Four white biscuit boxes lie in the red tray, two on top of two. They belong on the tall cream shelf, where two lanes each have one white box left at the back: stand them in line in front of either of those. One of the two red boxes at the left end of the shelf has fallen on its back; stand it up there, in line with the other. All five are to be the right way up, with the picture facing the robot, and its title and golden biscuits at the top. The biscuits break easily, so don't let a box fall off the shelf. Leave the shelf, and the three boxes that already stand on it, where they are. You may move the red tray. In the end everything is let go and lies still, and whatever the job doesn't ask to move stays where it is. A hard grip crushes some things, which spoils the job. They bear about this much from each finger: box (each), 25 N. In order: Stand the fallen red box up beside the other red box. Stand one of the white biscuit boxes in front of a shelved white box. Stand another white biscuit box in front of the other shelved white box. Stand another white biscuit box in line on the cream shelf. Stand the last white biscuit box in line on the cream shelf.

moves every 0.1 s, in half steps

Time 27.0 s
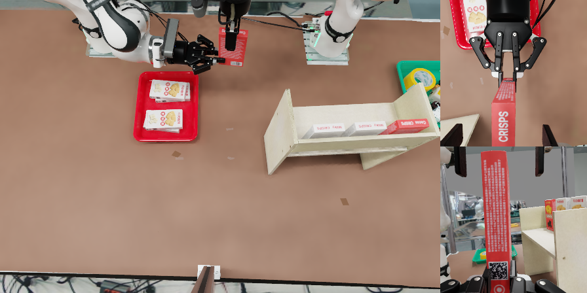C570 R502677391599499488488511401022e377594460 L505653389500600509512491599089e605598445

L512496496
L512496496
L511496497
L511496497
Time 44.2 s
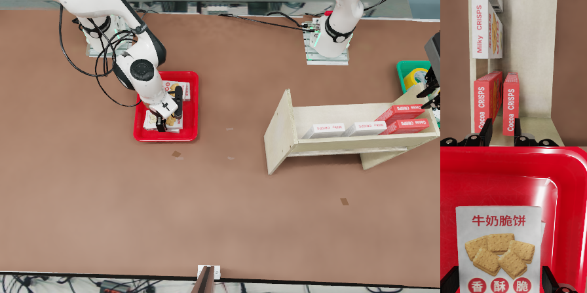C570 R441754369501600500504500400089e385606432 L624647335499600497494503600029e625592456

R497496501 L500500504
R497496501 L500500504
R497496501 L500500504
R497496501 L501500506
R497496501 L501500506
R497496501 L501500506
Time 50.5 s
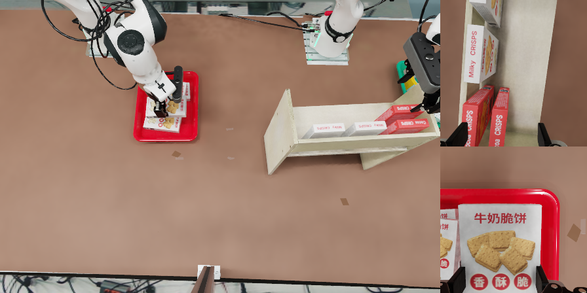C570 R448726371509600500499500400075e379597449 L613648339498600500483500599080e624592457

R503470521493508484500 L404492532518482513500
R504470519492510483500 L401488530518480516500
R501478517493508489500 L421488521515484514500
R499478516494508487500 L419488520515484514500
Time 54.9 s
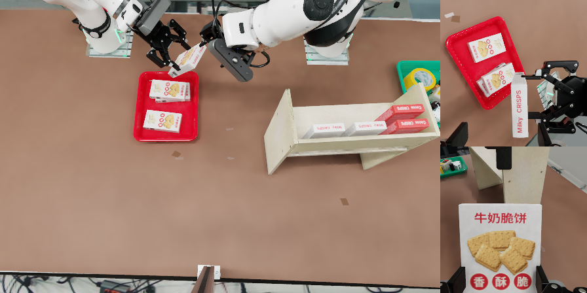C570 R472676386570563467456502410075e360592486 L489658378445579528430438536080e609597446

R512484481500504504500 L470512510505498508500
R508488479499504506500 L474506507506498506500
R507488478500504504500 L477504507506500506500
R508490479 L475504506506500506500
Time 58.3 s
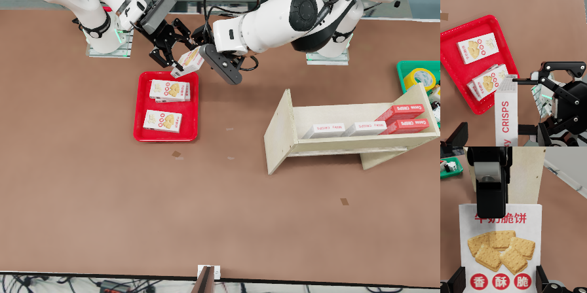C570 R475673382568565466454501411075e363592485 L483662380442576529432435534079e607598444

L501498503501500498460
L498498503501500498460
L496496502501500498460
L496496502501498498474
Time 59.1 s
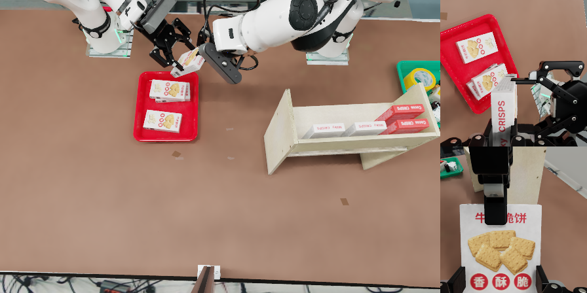C570 R476672382568564466455501411075e362592485 L483661380442576529432435535022e607598444

R497500501500500500514
R497500501500500500514
R497500501500500500513
hold
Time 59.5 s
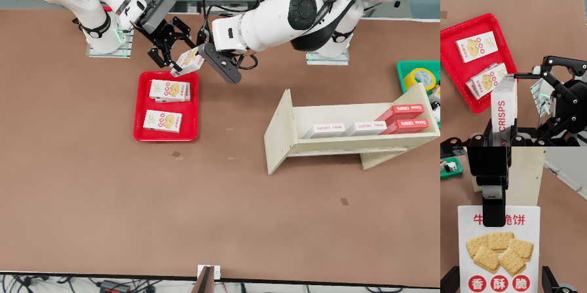C570 R475672382568564465455500411089e362592485 L482661380442576530432435534022e607598444

hold
hold
hold
hold
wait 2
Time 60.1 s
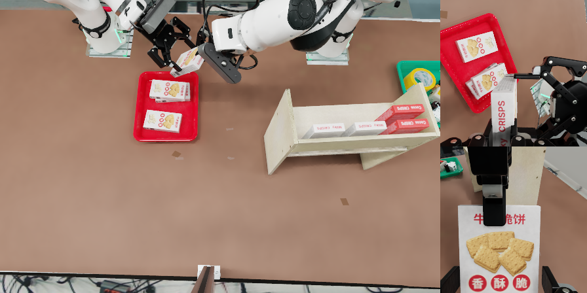C570 R475672382568564465454500411089e362592485 L482661380442576529432435534022e607598444

hold
R491490506
R484482511
R468470518 L512484496497504498500
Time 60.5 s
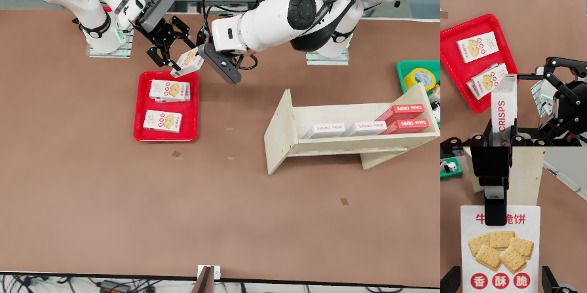C570 R475671383568564465455500411089e361593487 L482661380443576529431436534022e607598444

R454462525 L522466490495508497500
R439468533505498508500 L548454488489516495500
R429480538506496513500 L568448486485522493500
R437492533507496516500 L568458489485522493500
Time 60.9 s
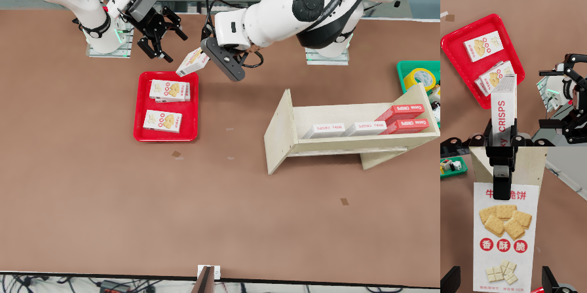C570 R468666387568565467457499410089e356595495 L488656378448580530431440541022e607598444

R445512527505496518500 L581472494483526494500
R456528522506496520500 L592486501481528493500
R463540517508496521500 L601494504481532493500
R469548511508496524500 L609498507479532492500
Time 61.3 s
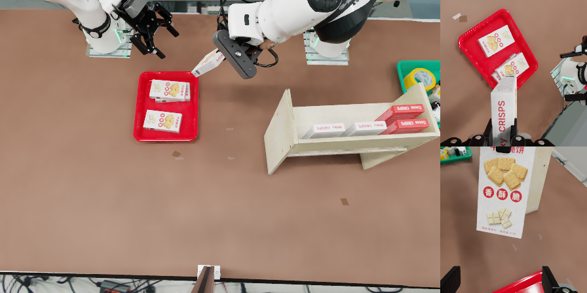C570 R462669391564571471461498408089e354597502 L500654376455584530434447553022e610597445

R473550509508496524500 L612500509479534492500
R476550508508496524500 L613502512479532492500
R479552508508496524500 L615504513479534492500
R480554506507496526500 L615506516478534491500
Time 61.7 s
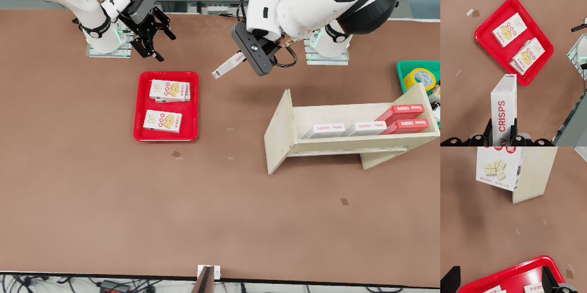C570 R459676394558578476465497406089e355597503 L514653375465589528441455567022e612595449

R481554504507498526500 L615506516478534491500
R482556503507498526500 L617506517479532492500
R483558501510496525500 L616506518479534492500
R484558499510496525500 L616508518479534492500
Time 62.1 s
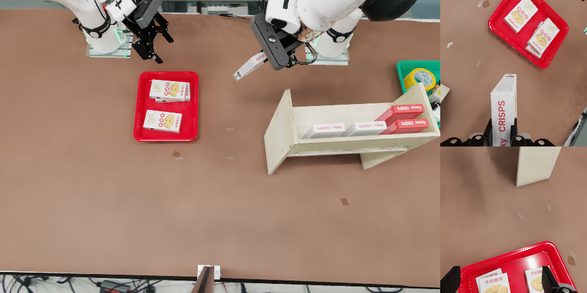C570 R455682396551584479469495405089e357597503 L529653374474594524449466579022e615593455

R486560496510496525500 L616508518479534492500
R489562495510496525500 L616510518479534492500
R489562495510496525500 L616510518479534492500
R490562496510496525500 L616510518479534492500
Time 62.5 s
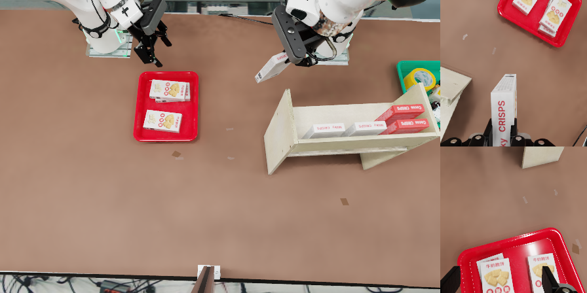C570 R453690398543589483473495404089e359596501 L544653373482597518460476589022e618592463

R490562496510496525500 L615510520479534492500
R490560496510496525500 L615510520480534490500
R494544494509498520500 L583510521487526494500
R495542492509498520500 L583510519486526496500
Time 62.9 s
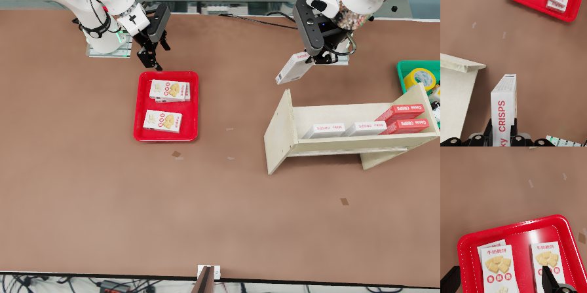C570 R450697400535593487477495403089e362595499 L558653373489599512471485595022e620592470

R494544494509496520500 L588512515484528495500
R493550496510496522500 L602514510483530494500
R500540493509498520500 L582512509486524496500
R500544493509498520500 L583512507485522498500
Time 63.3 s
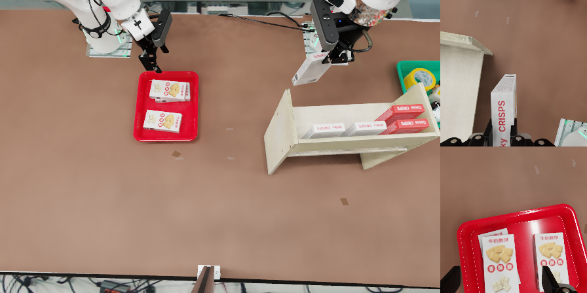C570 R448702401528596489481495402089e364595497 L570653373494600508480491598022e622592476

R500546493509496520500 L586514502483524497500
R499550494511496521500 L597516499483526497500
R503540492510498518500 L578516504488520497500
R504544493510498518500 L575516490488518497500
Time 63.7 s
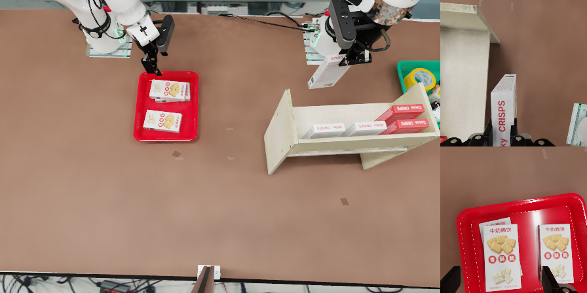C570 R445708403520598492484495401089e367594494 L582654371498600503488496599022e624592480

R503548492509496520500 L573516477488518497500
R500556496511494521500 L578518462488520497500
R502562497511494521500 L564518443491516499500
R503564495511496521500 L545518429494514501500
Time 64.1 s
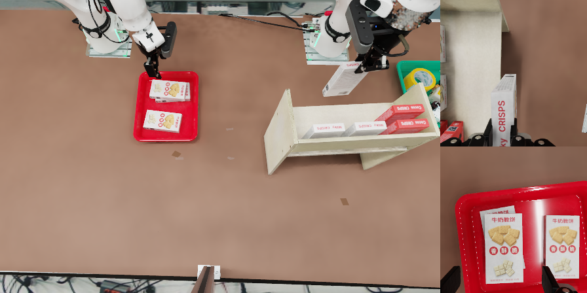C570 R443716404512599495488496401089e369593489 L592654364500600499492501600022e625592479

R506566494511496521500 L526518413496512502500
R511550490509498515500 L511514429499510502500
R514552490507498511500 L505510421499510502500
R516554486506500509500 L503508412499510502500
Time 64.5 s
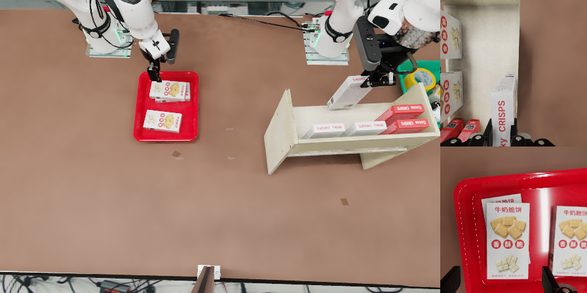C570 R441723406504600498491498400089e373592482 L595656354500600498493502600022e624591471

R516558486506500509500 L503504408499510502500
R518550486505500508500 L505504425499510502500
R523552486 L503508431499508502500
R526550485 L504512441499508502500
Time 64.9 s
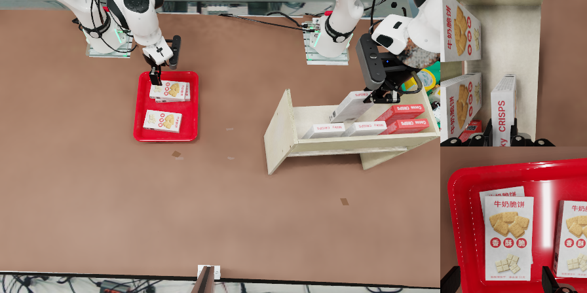C570 R440729406500600499492499400089e375592476 L595657343500600498493502600022e623592461

R526550485 L504512448499510502500
R526548485 L503510454499510502500
R523536486 L504508467499510502500
R522534488 L503508476499508502500
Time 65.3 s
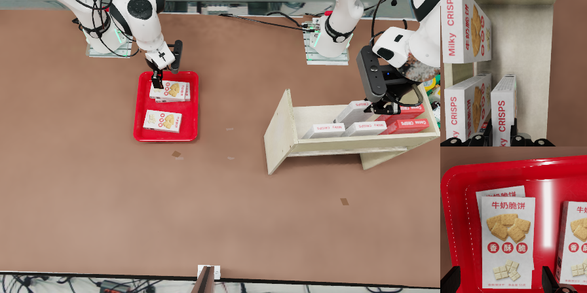C570 R440734406499600500492500400089e376593470 L595659337500600499493501600022e622593455

R522530488 L503510483499508502500
R522530488 L502512485497508501500
R524532489 L504512486497510501500
R522530490 L503512488497510501500
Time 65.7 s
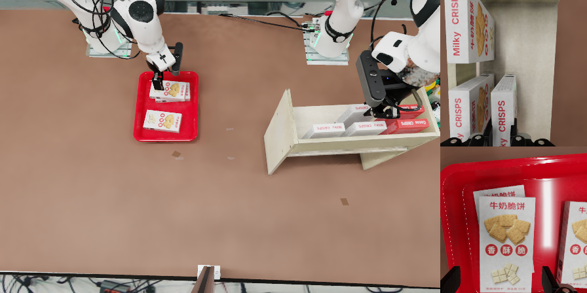C570 R440737405499600499492499400089e377593467 L596660336500600499493501600022e622593453

R522526490 L501514491498508503500
R521520489 L501516494498508503500
R521516489 L501512494498508503500
R521512489 L502510497498508503500
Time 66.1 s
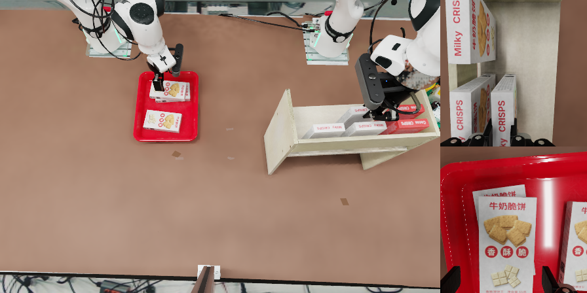C570 R440738405499600500492500400089e377593465 L595661335500600499493501600022e622593453

R521512489 L501508498498508503500
R520512491 L501506498498508503500
R518510495 L501506498498510503500
R512508496 L501506498498510503500
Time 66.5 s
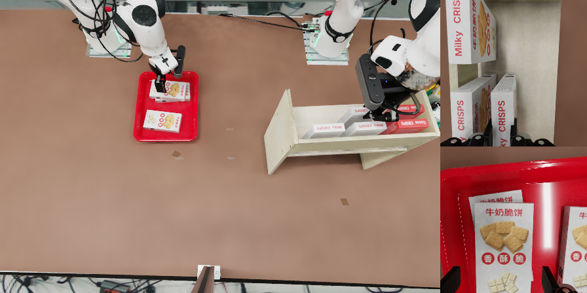C570 R442739404500600500491500400089e378594462 L596662334500600498495502600022e622593452

R506504499 L502506501499508502500
L500508504
R497496501 L496506507
R497494501 L494504506
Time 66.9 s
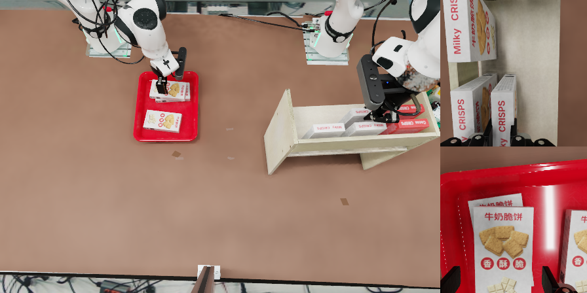C570 R443740404500600501491501400089e378594460 L596662334500600498498502600022e622593452

R496494500 L494502506
R496494500 L496502507
R494494501 L496502507
R494494501 L496502507
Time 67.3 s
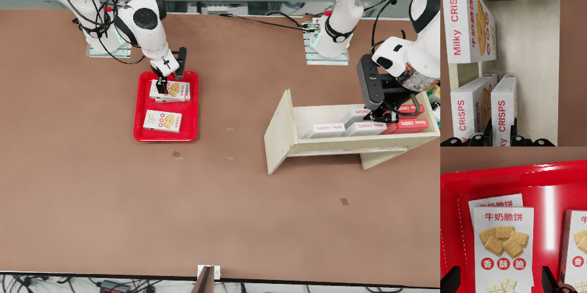C570 R443740404500600501491501400089e378594460 L596662334500600498498502600022e622593453

R494494501 L496502507
R494494501 L499502506
R494494501 L499502506
R494496501 L500502504
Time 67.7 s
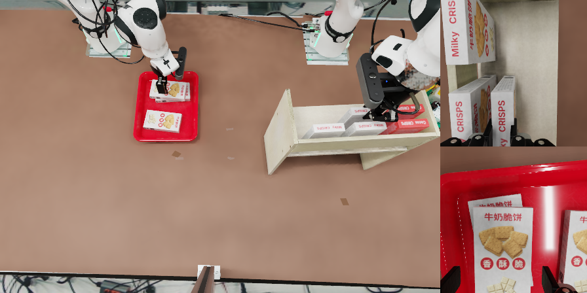C570 R444740404500600501491501400089e378594460 L596662334499600497498503600022e622593453

R494496501
R495500504
R494502506
R494502506
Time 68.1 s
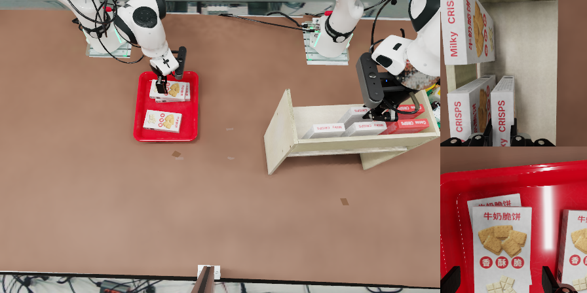C570 R443739404500600500491500400089e378594461 L596662335499600498498502600022e622593453

R497502505
hold
hold
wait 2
L500502500500500500508
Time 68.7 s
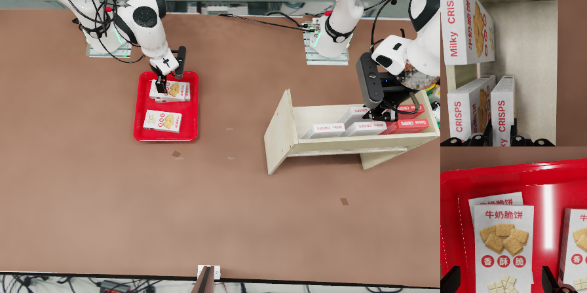C570 R443740404500600500491500400089e378594461 L596662335499600498498502600022e622593453

L500502500500500500507
L500502500500500500507
L500494496
L501488491
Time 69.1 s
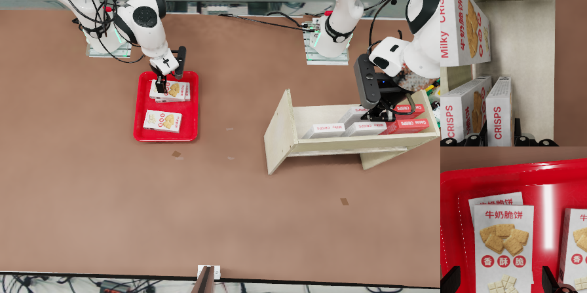C570 R443740404500600500491500400089e378594461 L595664336499600499498501600029e622593453

L502486489
L503486492
L503488495
L503490495
